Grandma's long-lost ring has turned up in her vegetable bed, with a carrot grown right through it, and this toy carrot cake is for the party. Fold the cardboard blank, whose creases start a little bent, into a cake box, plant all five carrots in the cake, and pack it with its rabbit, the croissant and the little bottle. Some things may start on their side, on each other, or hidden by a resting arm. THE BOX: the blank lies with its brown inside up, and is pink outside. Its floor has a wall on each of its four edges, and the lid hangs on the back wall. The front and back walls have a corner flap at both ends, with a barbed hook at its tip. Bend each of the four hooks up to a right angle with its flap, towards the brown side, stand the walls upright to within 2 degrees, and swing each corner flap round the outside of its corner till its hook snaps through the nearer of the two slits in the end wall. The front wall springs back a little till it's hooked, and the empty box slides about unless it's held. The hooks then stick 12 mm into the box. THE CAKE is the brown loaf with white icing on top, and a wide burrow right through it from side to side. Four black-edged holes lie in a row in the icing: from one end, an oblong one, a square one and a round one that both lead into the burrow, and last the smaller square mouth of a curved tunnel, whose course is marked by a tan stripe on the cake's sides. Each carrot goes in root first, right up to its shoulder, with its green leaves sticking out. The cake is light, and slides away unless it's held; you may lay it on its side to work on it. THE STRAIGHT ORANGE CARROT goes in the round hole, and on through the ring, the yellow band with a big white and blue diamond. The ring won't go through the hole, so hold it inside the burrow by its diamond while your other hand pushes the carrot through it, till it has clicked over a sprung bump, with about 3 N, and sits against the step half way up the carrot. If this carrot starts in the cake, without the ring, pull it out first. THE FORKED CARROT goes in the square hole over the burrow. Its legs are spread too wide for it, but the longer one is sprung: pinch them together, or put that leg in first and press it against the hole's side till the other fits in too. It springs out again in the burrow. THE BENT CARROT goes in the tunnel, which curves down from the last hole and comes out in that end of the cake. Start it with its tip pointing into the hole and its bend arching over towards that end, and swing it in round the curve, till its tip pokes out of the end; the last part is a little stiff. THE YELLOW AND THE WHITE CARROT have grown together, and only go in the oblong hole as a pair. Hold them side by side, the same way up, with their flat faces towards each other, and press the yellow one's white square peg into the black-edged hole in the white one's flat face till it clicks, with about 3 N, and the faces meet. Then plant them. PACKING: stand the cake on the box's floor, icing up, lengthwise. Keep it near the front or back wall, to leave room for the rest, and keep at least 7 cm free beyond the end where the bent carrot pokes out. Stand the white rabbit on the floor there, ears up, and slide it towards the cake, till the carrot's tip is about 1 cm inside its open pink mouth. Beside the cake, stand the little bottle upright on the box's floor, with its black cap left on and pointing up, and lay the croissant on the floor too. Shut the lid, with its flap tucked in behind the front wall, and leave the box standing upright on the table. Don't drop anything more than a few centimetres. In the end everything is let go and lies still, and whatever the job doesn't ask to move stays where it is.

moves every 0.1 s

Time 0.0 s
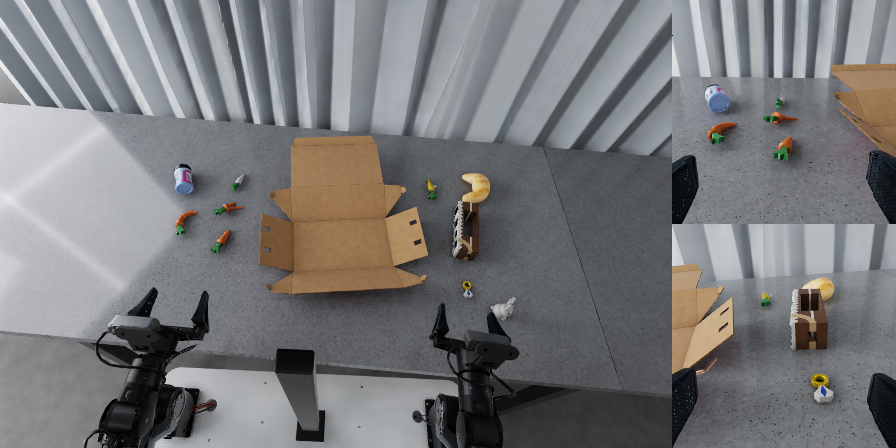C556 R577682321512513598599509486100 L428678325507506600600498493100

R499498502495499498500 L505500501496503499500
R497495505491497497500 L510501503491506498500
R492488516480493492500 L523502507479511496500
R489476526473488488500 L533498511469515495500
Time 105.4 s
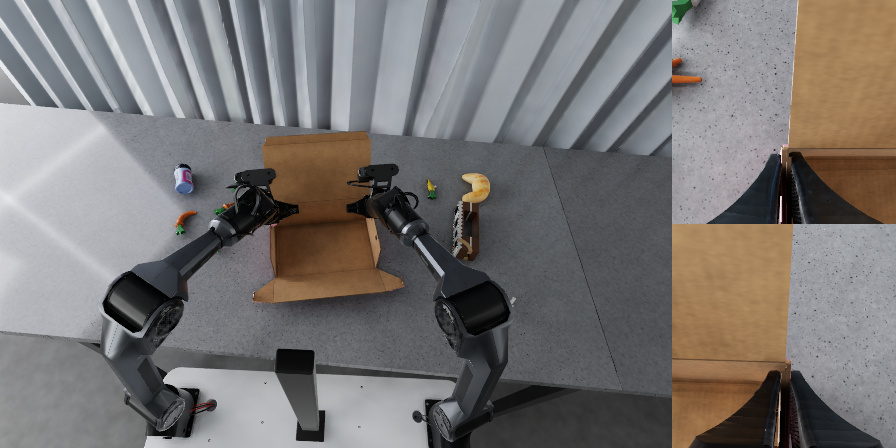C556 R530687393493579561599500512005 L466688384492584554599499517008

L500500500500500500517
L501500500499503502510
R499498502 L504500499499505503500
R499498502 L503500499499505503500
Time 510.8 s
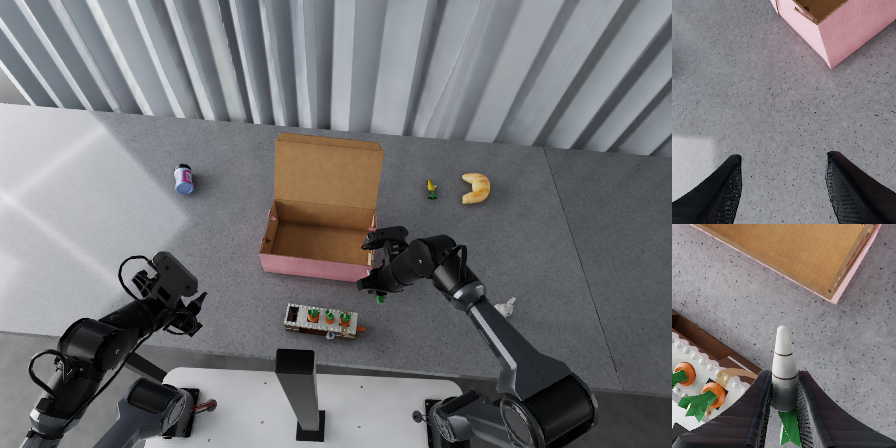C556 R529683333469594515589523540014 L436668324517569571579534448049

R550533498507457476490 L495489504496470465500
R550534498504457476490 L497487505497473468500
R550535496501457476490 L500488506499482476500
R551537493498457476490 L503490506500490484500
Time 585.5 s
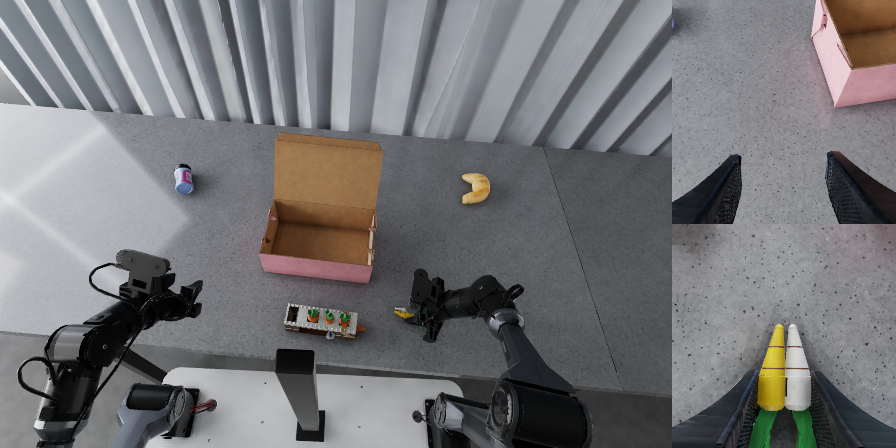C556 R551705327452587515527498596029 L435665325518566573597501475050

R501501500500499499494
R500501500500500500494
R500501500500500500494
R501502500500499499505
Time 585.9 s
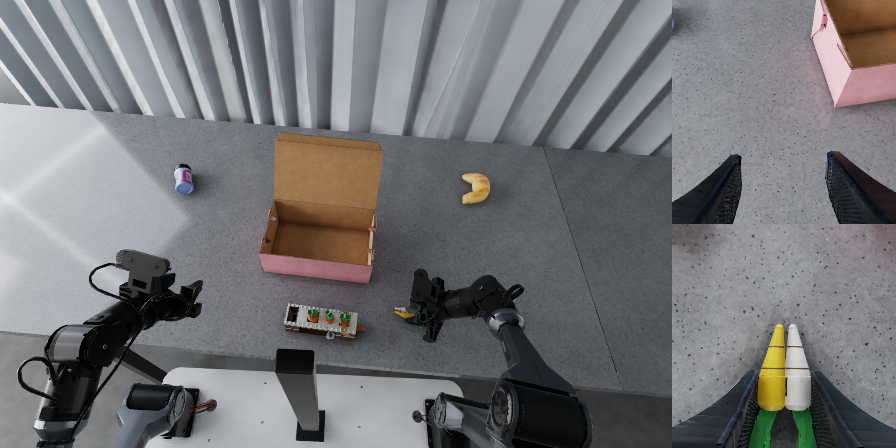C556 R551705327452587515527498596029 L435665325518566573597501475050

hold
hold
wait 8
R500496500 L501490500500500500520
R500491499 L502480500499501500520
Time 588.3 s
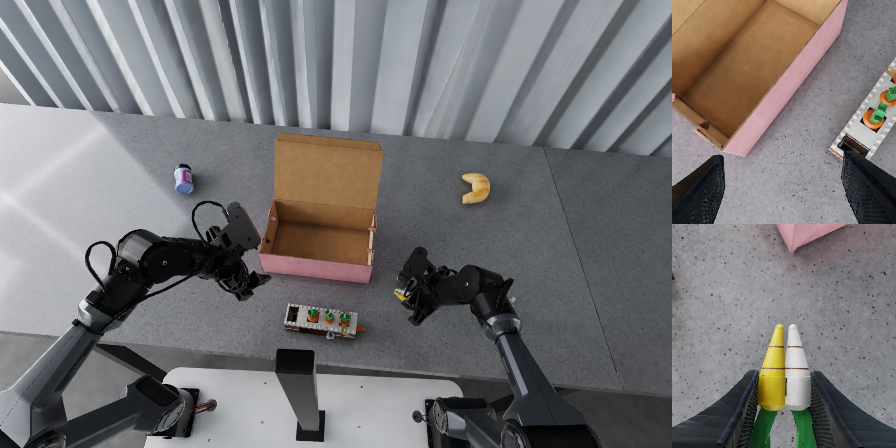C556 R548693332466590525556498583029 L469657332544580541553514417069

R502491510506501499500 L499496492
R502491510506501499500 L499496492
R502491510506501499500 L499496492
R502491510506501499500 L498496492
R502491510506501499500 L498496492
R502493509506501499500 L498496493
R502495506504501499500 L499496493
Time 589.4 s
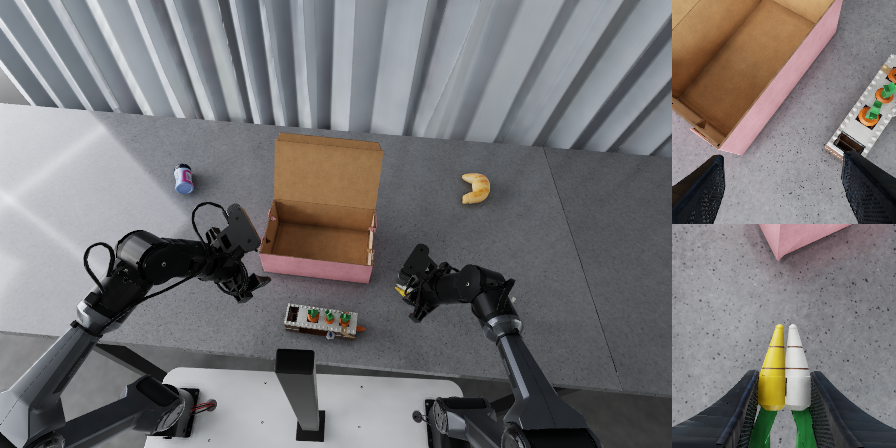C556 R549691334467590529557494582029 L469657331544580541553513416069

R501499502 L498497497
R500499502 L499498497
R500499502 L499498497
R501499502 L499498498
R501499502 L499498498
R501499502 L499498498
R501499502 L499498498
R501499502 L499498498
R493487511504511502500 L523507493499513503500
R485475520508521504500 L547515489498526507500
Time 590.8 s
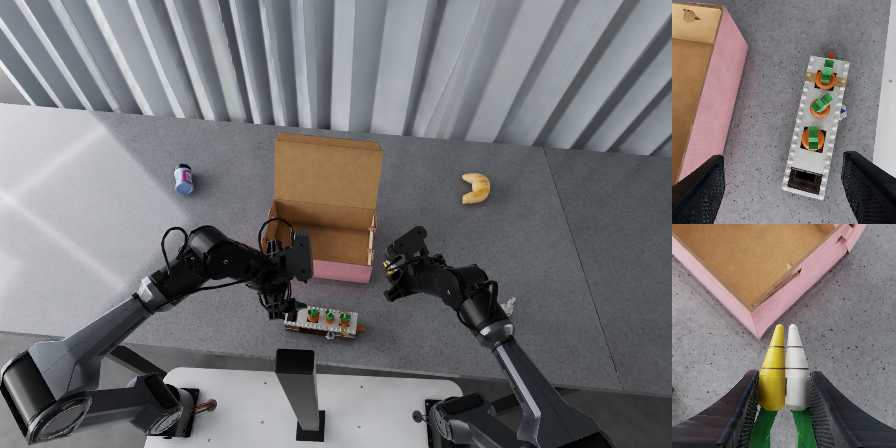C556 R539678341468581549582497557029 L491666323548586517509515401069

R484468515510513512500 L532533485495519507500
R491477513508507507500 L521543489491515510500
R497484511508504503500 L510543493489511511500
R499487510507502501500 L504538494489508510500
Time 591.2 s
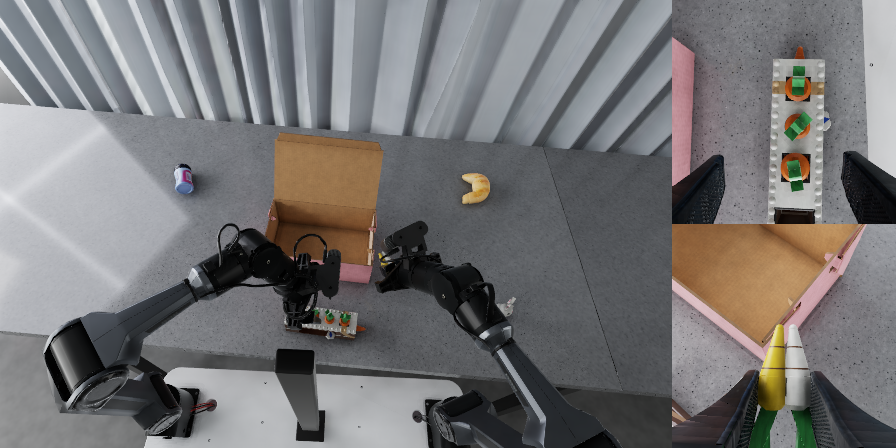C556 R536674343468578554587502549029 L498681321538592502491506401069

R500488510507501501500 L500522493492505507500
R500488510507500501500 L498509492495503503500
R500488509507500501500 L497501492496502501500
R500489509507500500500 L497499491497502501500
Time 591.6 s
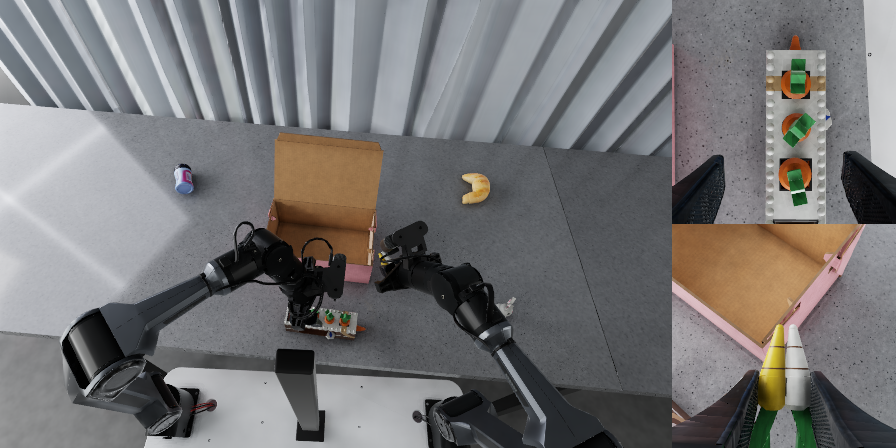C556 R536674343468578554587502549029 L498684322536593500490504401069

R500489509507500501500 L496499491497502501500
R500489509507500501500 L496499491497502501500
R500488509507500501500 L496500491497502501500
R500489509507500501500 L496500491497502501500
R500489510507500501500 L496499492497502501500
R500489510507500501500 L496499492497502501500
R501489510507501501500 L496500491497502501500
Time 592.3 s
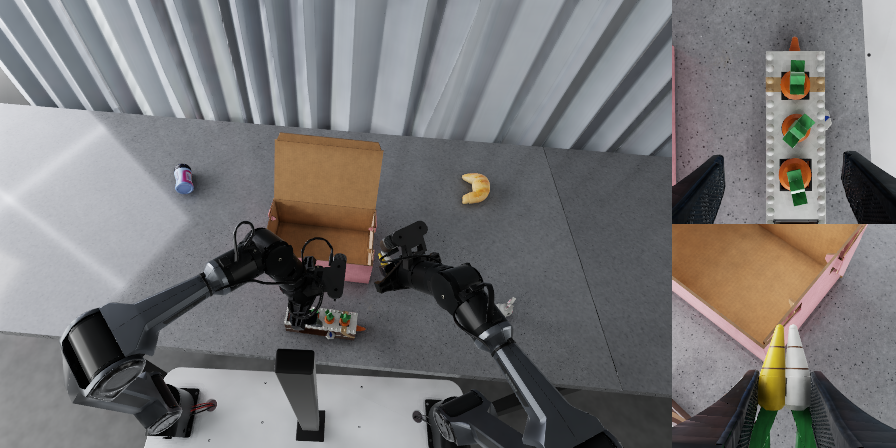C556 R536674343467577554587502550029 L498683321536593500489504401069

R501489510507501501500 L496500491497501501500
R501489510507501501500 L496500492497501501500
R501489509507501500500 L496500492497501501500
R501489509507501500500 L496500491497501501500
R500489509507500501500 L496500491497501501500
R501489509507500501500 L496500492497501501500
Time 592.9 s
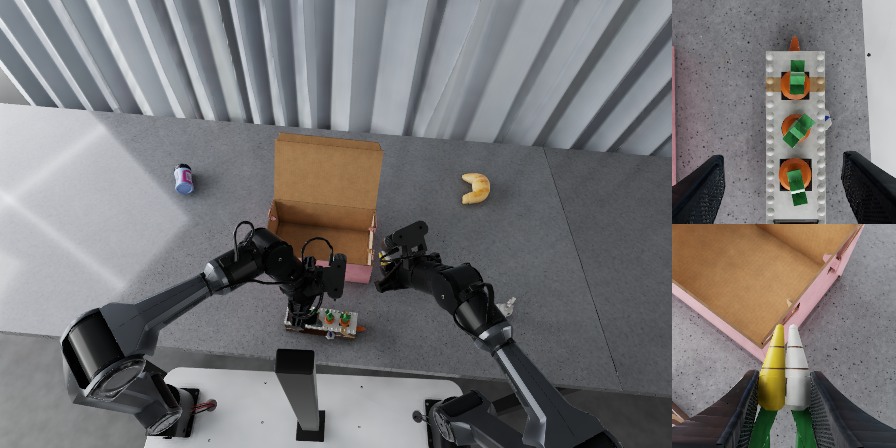C556 R536674343468577554587502549029 L498683321536593500489504401069

R500489509507500501500 L496500491497501501500
R500489509507500500500 L496500491497501501500
R500489509507500501500 L496500492497501501500
R500489509507500501500 L496500491497501501500
R500489509507500501500 L496500491497501501500
R501489509507500501500 L496500491497501501500
R500489509507501501500 L496500492497501501500
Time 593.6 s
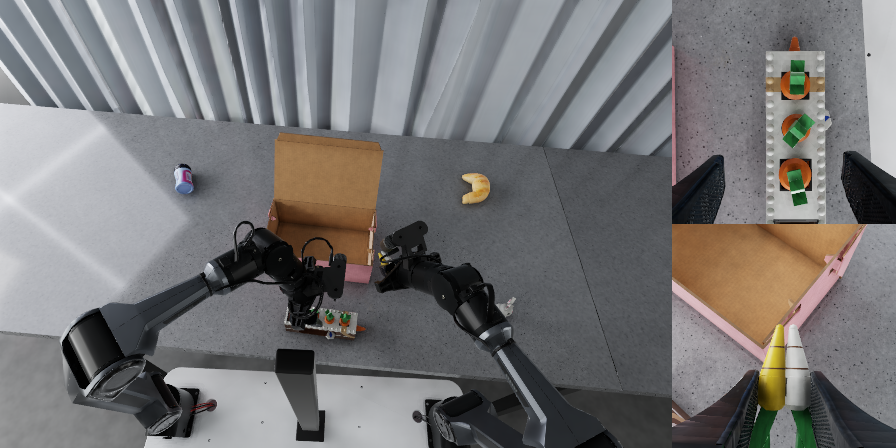C556 R536674343467577554587502550029 L498683321536593500489504401069

R501489509507501501500 L496500491497501501500
R501490510507501500500 L496500492497501501500
R500490509507500500500 L497500493497501501500
R500490509507500501500 L497500493
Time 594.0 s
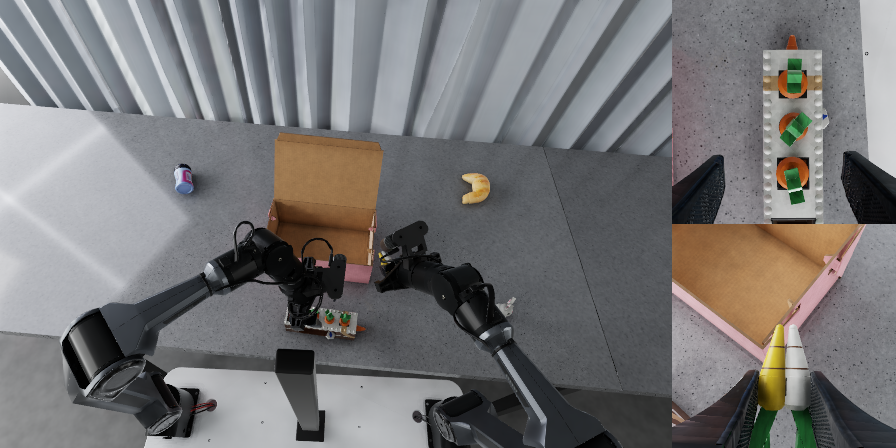C556 R536674343467577555587502549029 L498683321536593499489503401069

R500490509507500501500 L497500493
R500490509506500501500 L497500494
R501490509506500500500 L497500494
R501490509506500500500 L497500494
R501490509506501500500 L497500494
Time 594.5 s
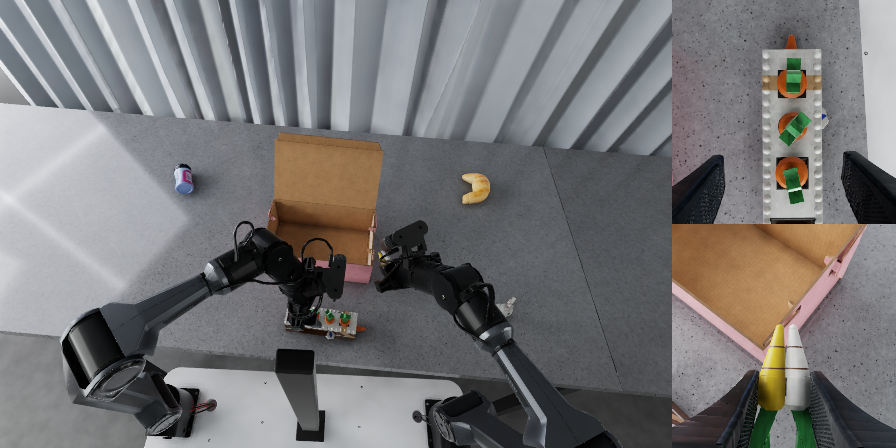C556 R536674343467577555587502549029 L498683321536593499489503401069

R501490509506501500500 L497500494
R501490509506501500500 L498500495
R501490509506500500500 L498500496
R501490509506500500500 L498499498
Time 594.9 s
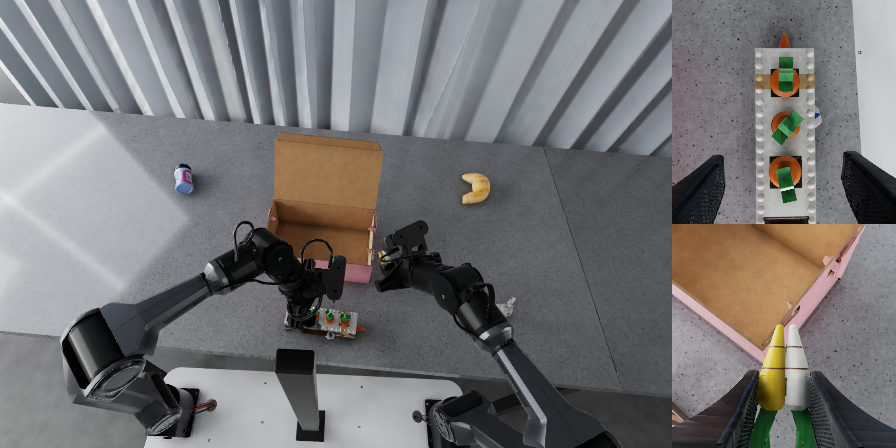C556 R536674343467577555587502549029 L498683320535594497489501401069

R500490508506500500500 L499499498
R500491508506500500500 L499500498
R500491508506500500500
R501491509506500500500
R501491509506500500500 L499503499
R500491508506500500500 L500507498
R500490508506500500500 L501516498
R500491508506500500500 L503524499
R500491508506500500500 L504528500
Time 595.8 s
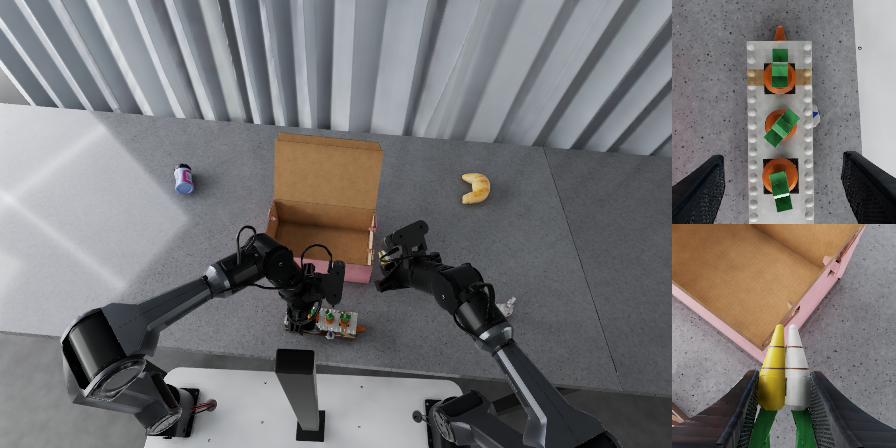C556 R536674343467577555587502549029 L498689319535594496488501401069

R501490509506500500500 L505530501
R501491509506500500500 L505524501
R500490508506500500500 L504518501
R500490508506500500500 L502510501
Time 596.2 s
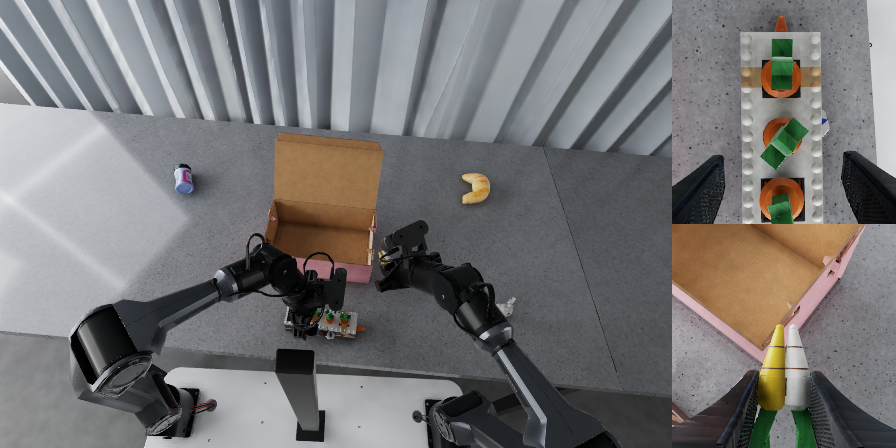C556 R536674343467577555587502549029 L499694319535593496488501401069

R500491508506500500500 L501506500
R501491509506500500500 L500505500500500500460
R500490509506500500500 L500504500500500500460
R500491508506500500500 L500504500500500500460
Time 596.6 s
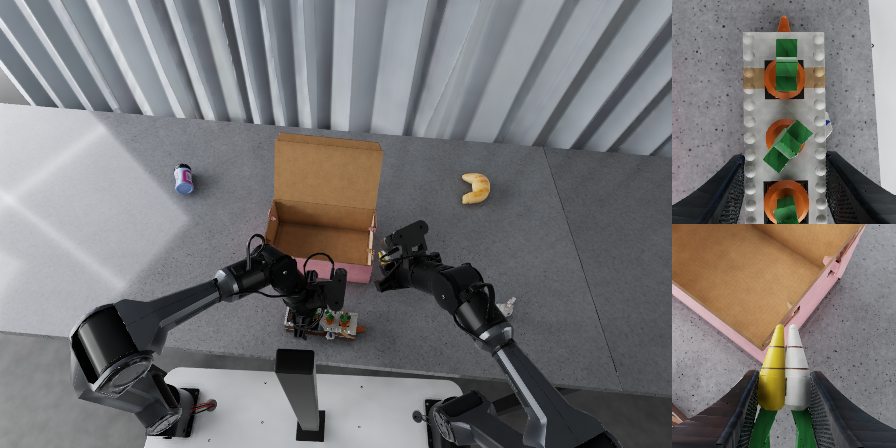C556 R536673343467577555587502549029 L499695319536593497488501401046

R500491508506500500500 L500504500500500500460
R500491508506500500500 L500504500500500500460
R501491509506500500500 L500504500500500500460
R501491509506500500500 L500504500
R500491508506500500500 L500504500
R500491508506500500500 L500504500
R500491508506500500500 L500503500
R500491508506500500500 L500502500
R501491509506500500500 L500501500
R501491509506500500500 L500490500
R500491508506500500500 L500479499
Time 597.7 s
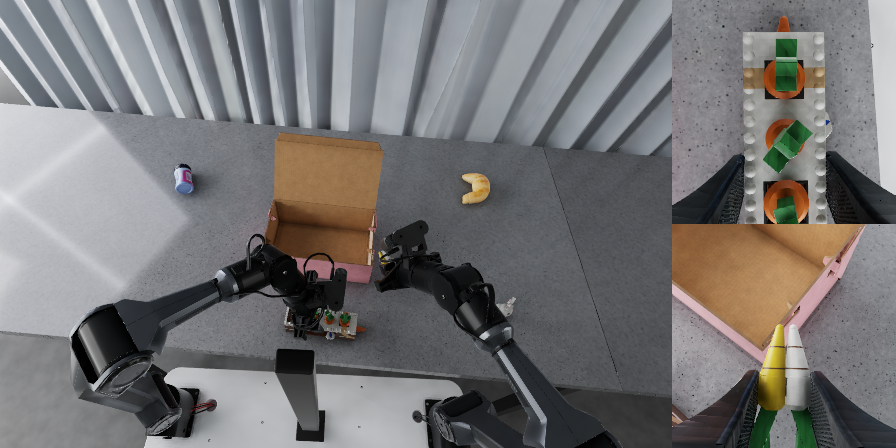C556 R536673343467577555587502549029 L499695319535593496488500401046

R500491508506500500500 L500478499
R500491508506500500500 L500478501
R501491508506500500500 L501482502
R501491509506500500500 L501486502
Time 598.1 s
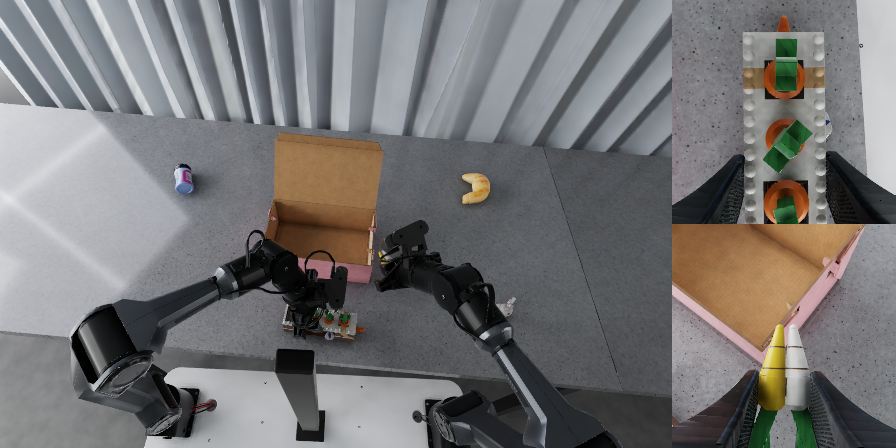C556 R536673343467577555587502549029 L498692318534594494488498401046

R500491508506500500500 L501487503
R500491507506500500500 L501487503503500498490
R500492507505500500500 L501487503503500498490
R500492507505500500500 L501487503502500498490
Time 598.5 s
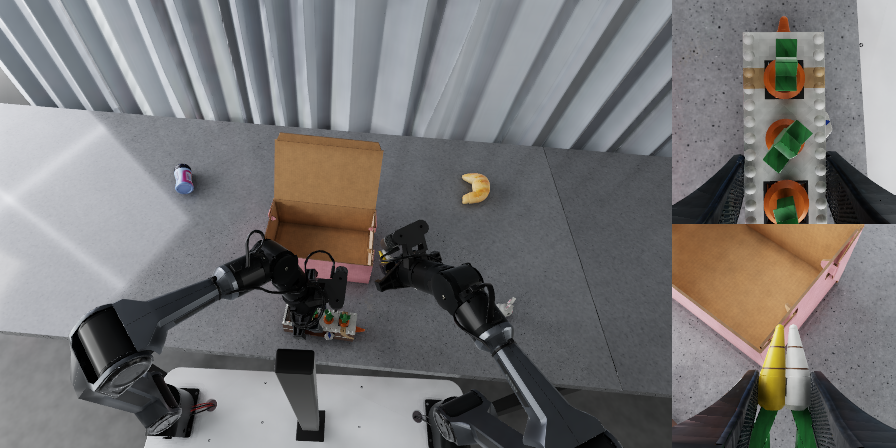C556 R536673343467576556587501549029 L498692318534594494488498401046

R500492507505500500500 L502487503502500498490
R500492507505500501500 L502487502503500498490
R500492507505500501500 L502487502503500498490
R500492506505500501500 L502488503502500498490
R500492506505500500500 L502488503502500498490
R500492506505500500500 L502488503502499498490
R500493506505500500500 L502488502502500498490
R500492506505500501500 L502488502502500498490
R500492506505500501500 L502488502502500498490
R500493506505500500500 L502488502502500498490
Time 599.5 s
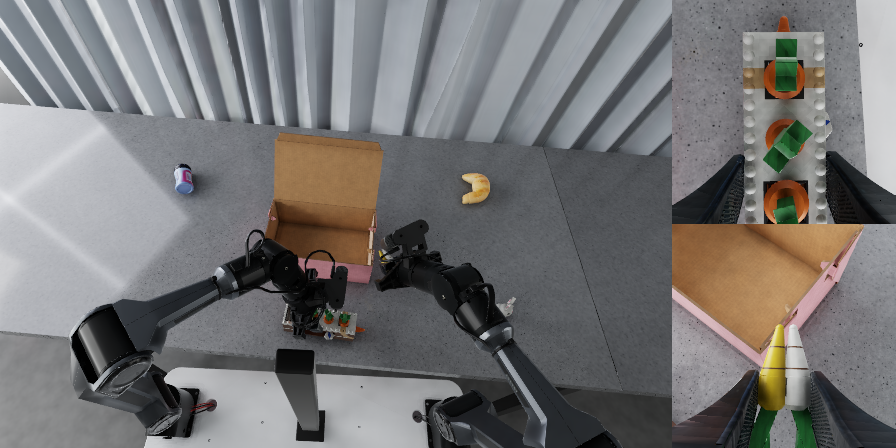C556 R536673343467576556587501549029 L499691318534594494487498401046

R500493506505500500500 L502488502502500498490
R500493506504500501500 L501490502
R501493506504500500500 L500493502
R500493506504500500500 L500496501
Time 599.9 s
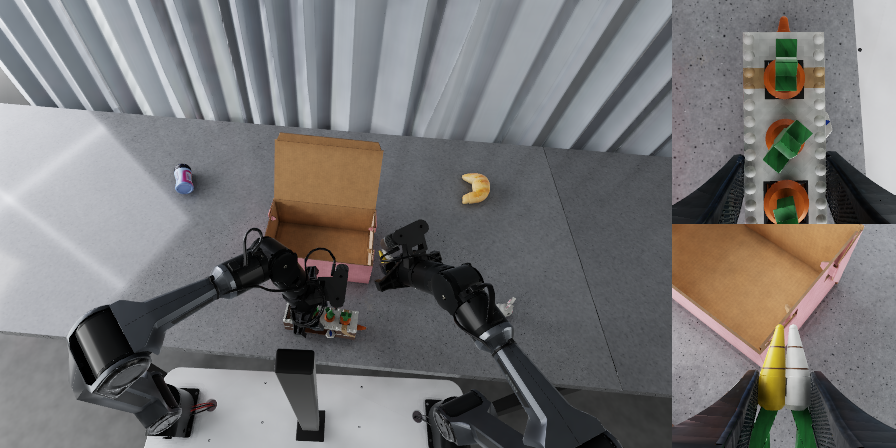C556 R536673343467576556587501549029 L499690319535594495487499401046

R500493506504500500500 L500497501
R500493506504500501500 L500497501
R500493506504500501500 L500497501
R500493506504500500500 L500498501
R501493506504501500500 L500498501
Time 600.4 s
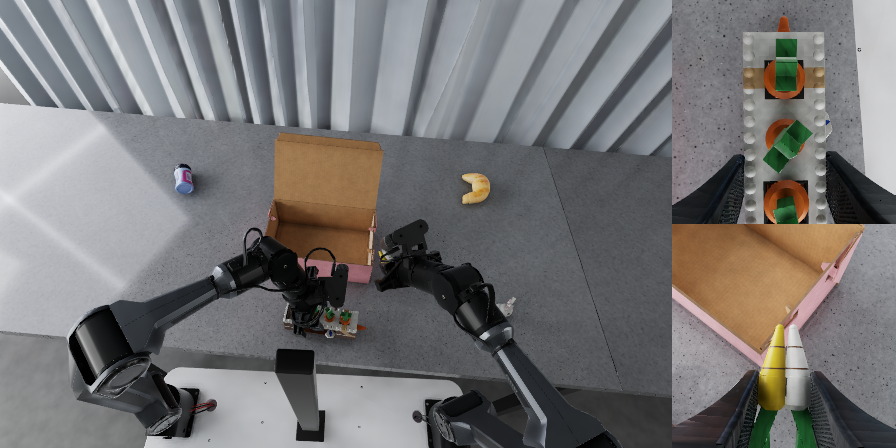C556 R536673343467576556587501550029 L499689319535594495487500401046

R501493506504501501500 L500498501
R500493506504500501500 L493498502
R500493506504500500500 L485498502501500499490
R501493506504500500500 L465499505501499499490
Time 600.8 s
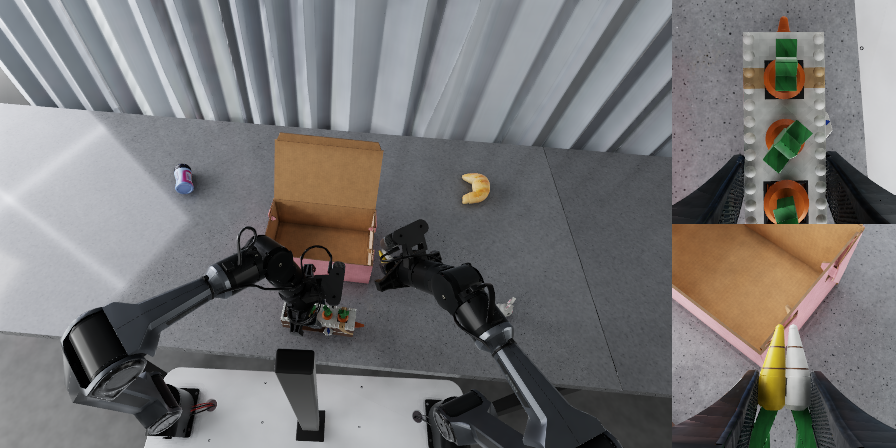C556 R536673343467576556587501549029 L496688320536593497488501401046

R501493506504501500500 L449502505
R500493506504501501500 L438504506500499500490
R500493506504500501500 L435505506499498500490
R500493506504500500500 L434506507498493500490
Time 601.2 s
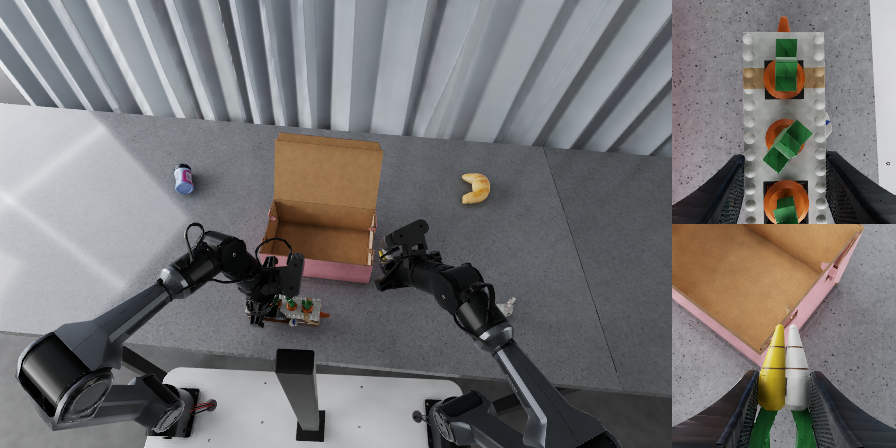C556 R536673343467576556587501549029 L476687324537593501491504400046

R500493506504500500500 L434507508497488500490
R501493506504500500500 L435508509498482500490
R500493506504500501500 L436508509500479500490
R500493506504500501500 L443509510498475500490
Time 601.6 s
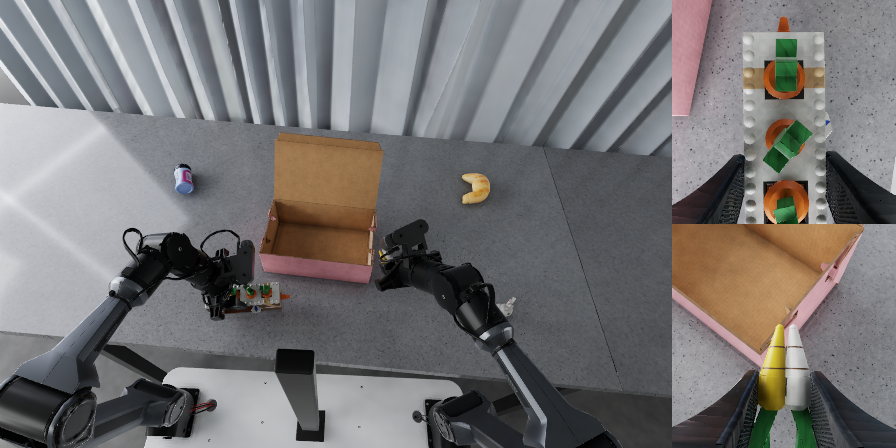C556 R536673343467576556587501550029 L452686329536592514518508402046

R501493506504500500500 L449509510495473499490
R501494506504501500500 L458509512493468498490
R501493506504501500500 L465509512493463498490
R500493506504501501500 L469510513494459497490
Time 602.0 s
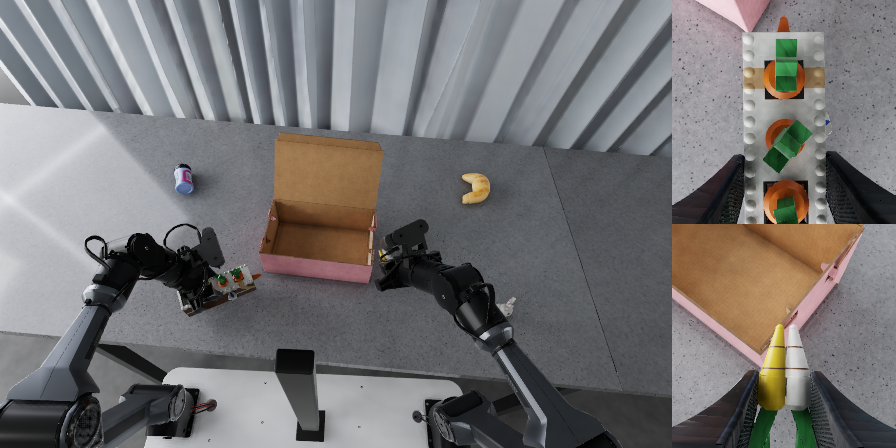C556 R536673343467576556587501549029 L440686333531592522549505413046

R501493506504500501500 L469510515496457497490
R500493506504500500500 L475509517497457497490
R501493506504500500500 L481509519497457498490
R501493506504501500500 L487508521498456498490
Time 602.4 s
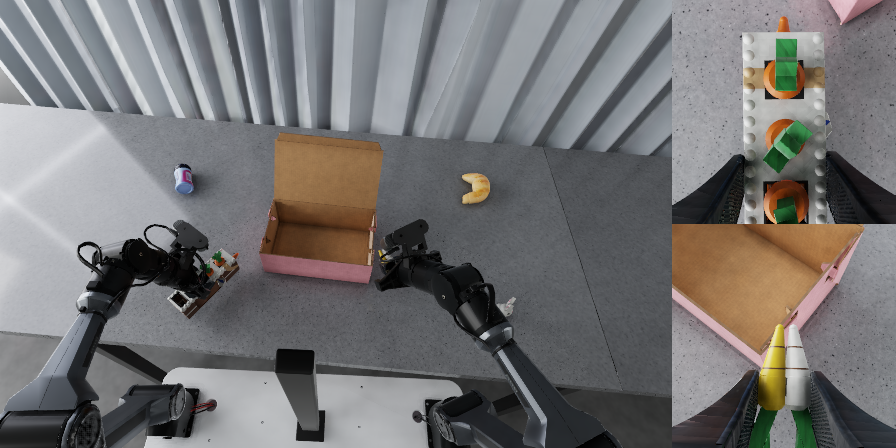C556 R536673343467576556587501549029 L433686338519592533584502446046

R500494506504500500500 L492508522498456498490
R500493506504500501500 L493508523499457498490
R500493506504500500500 L493507524499457499490
R500494506504501500500 L495507527500457500490
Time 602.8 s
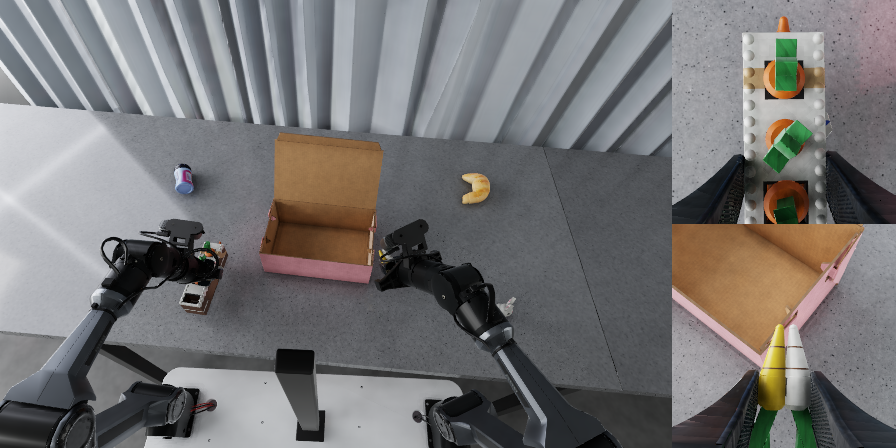C556 R536673344467576556587501549029 L433687342504593535600499493046

R501493506504501500500 L497505528501457501490
R500493506504500501500 L499504529502458502490
R500493506504500501500 L501504527501458502490
R500493505504500500500 L500504523500463503490
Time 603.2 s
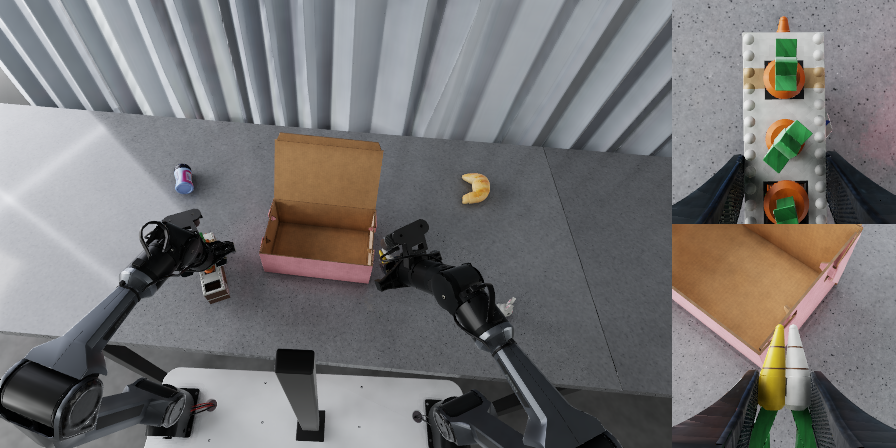C556 R536673344467576556587501549029 L436687349489594533591496541046

R500494506504500500500 L498504519500468504490
R500494506504500500500 L495511514500480505490
R500493505504500500500 L493517510500490506490
R500493505504500501500 L491515508500497507490
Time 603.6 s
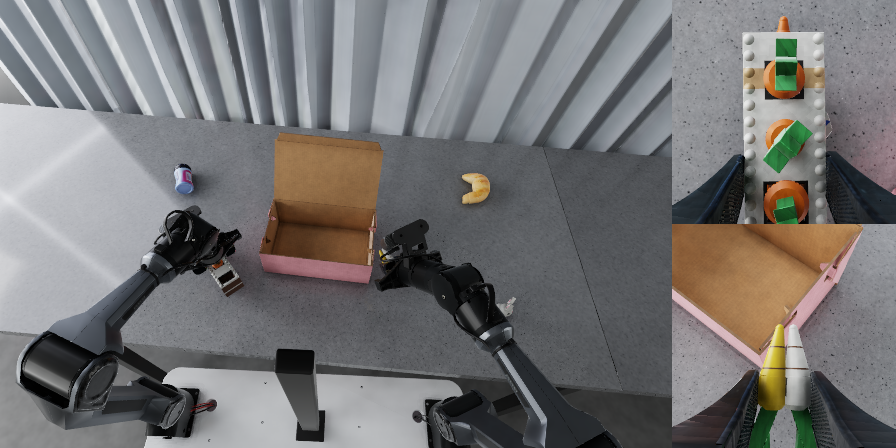C556 R536673344467576556587501549029 L438689352483594528578495563046

R500493506504500501500 L491511507500501507490
R500493506504500501500 L491509506500503508490
R500494506504500500500 L491508505500503508490
R501493506504501500500 L491508505499503508490
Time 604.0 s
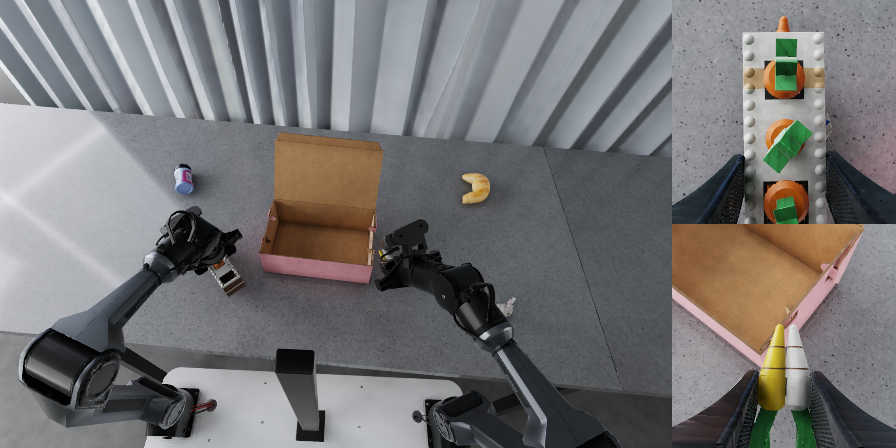C556 R536673343467576556587501549029 L438690352482594529577495564046

R501493506504501500500 L491508505499503507490
R500494506504500501500 L491507505499503507490
R500494506504500500500 L491506505500503507490
R500494505504500500500 L491506505500503507490
R500494506504500500500 L491507505500503507490
R500494506504500501500 L491507505500503507490
R500493506504500501500 L491506505500503507490
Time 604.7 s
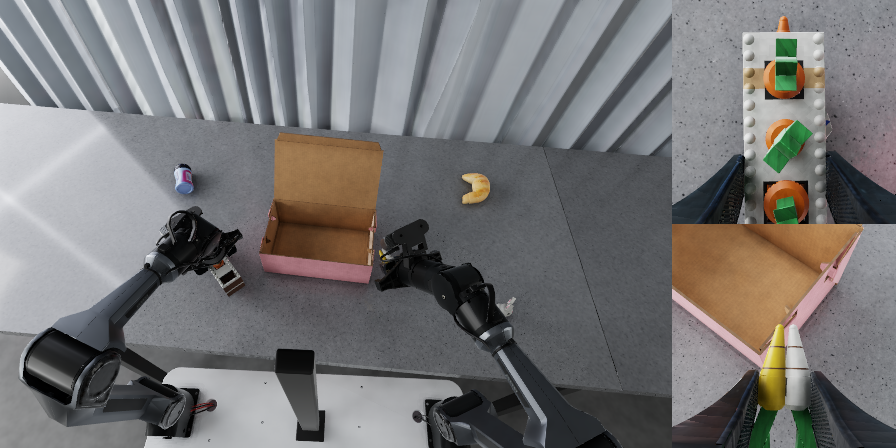C556 R536673344467576556587501549029 L438690352482594528577495564046

R500493506504500500500 L491506505499503507490
R501494506504500500500 L491507504499503507490
R501494506504501500500 L491507504500503507490
R500494506504501501500 L491506505499503507490
R500493506504500501500 L491506505499503507490
R500493506504500500500 L491506504500503507490
R500494506504500500500 L491506504500503507490
R501494506504500500500 L491506505500503507490
R500493506504500501500 L491506505500503507490
R500493506504500501500 L491506504500503507490
R501494506504501500500 L491506505500503507490
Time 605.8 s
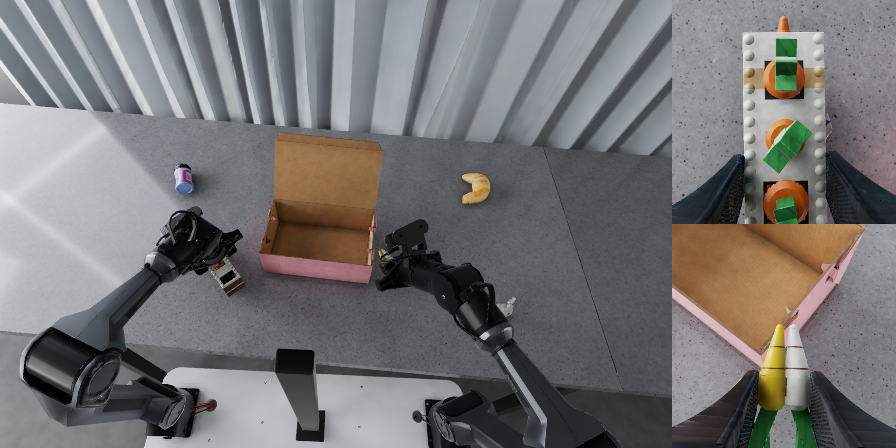C556 R536673343467576556587501550029 L438690352482594528577496564046

R501494506504501500500 L491506505499503507490
R501494506504501500500 L491506504500503507490
R500493506504500500500 L491506504500503507490
R500493506504500500500 L491506505499503507490
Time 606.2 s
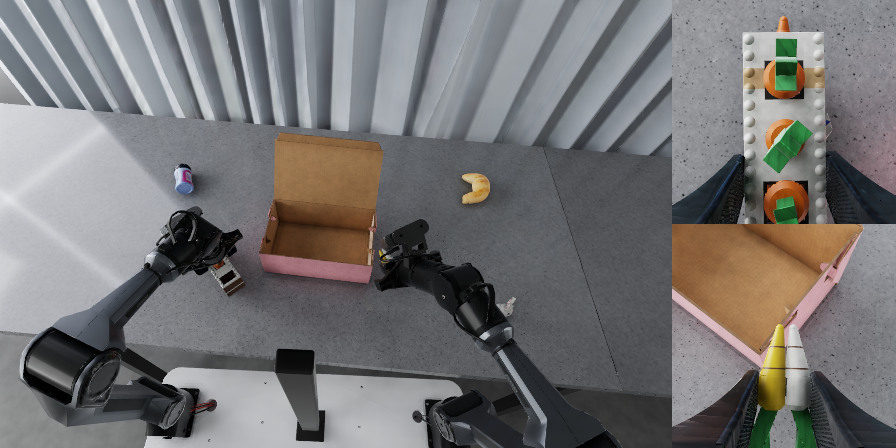C556 R536673344467576556587501549029 L438690352482594528577496564046

R501494506504500500500 L491506505500503507490
R500494506504500500500 L491506504500503507490
R500494505504500500500 L491506505500503507490
R500494505504500501500 L491506505500503507490
R500494506504500501500 L491506504500503507490
R500494506504500500500 L491506505500503507490
R501494506504500500500 L491506505500503507490
R501494506504501500500 L491506504500503507490
R500494506504501501500 L491506504500503507490
R500494506504500501500 L491506505500503507490
R500494506504500500500 L489508506499504509490
R500494506504500500500 L486509507499505511490
